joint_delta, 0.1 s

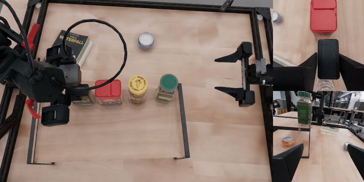R joints -1 6 0 -1 0 -7, 6 -213 159, 2 99 -13, 99 0 12, 80. L joints -27 78 77 -67 -15 -31, -99 179 225, 7 -43 -90, -99 -12 -2, 33. Camera -270 23 751, 33 1 -94, 6 -100 1

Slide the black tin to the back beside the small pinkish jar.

L506493483513502507484
